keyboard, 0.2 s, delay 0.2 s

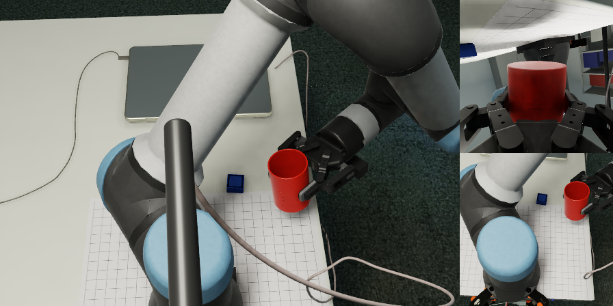R 103 831 538, -74 4 -67, 66 -18 -73, 64. Camera 918, 0 81 59, 100 0 0

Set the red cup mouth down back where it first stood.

> a22 r7 w7 k11 q6 l19 x40
